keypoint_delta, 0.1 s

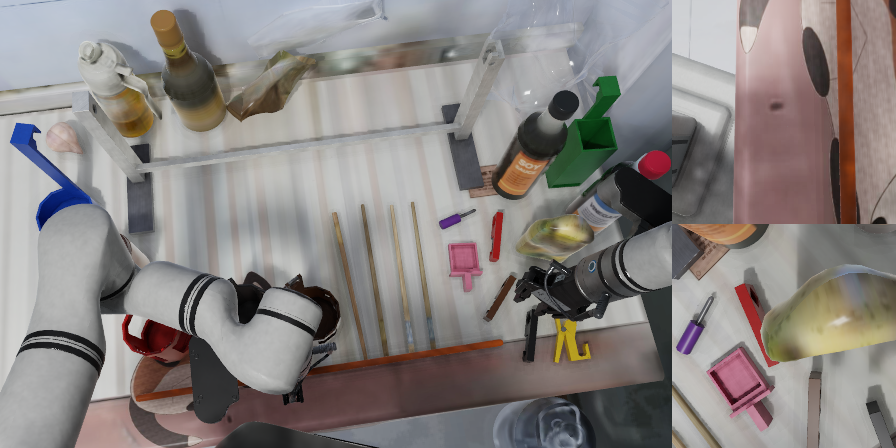R 266 799 153, -22 98 1, 83 19 -52, 27. L -64 862 63, -5 100 -4, -15 4 99, 9. Camera 892, 0 95 31, 100 0 0

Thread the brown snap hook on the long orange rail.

R479510511501501476492496477 L523456502488499477485497496
